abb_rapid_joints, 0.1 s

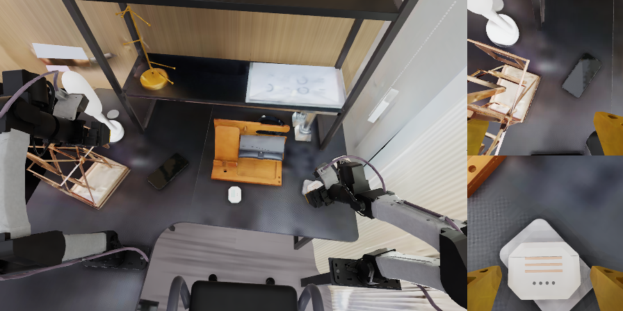R joints 19 77 28 -8 -9 -13, 270 -278 35, 46 33 -83, 57 -82 -1, 80. L joints 13 76 97 -85 7 11, 268 442 310, 46 -1 -89, 0 -100 1, 94. Camera -87 14 842, 51 3 -86, 6 -100 0
T_ROB_R: MoveAbsJ [19.0,76.5,27.6,-8.4,-8.7,-13.4], vmax, fine, tool0;
T_ROB_R: g_MoveTo 80.2;
T_ROB_L: MoveAbsJ [12.8,76.3,97.4,-84.8,6.9,11.3], vmax, fine, tool0;
T_ROB_L: g_MoveTo 94.0;

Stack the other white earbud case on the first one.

T_ROB_R: MoveAbsJ [19.3,71.6,30.0,-13.4,-8.4,-13.7], vmax, fine, tool0;
T_ROB_R: g_MoveTo 79.5;
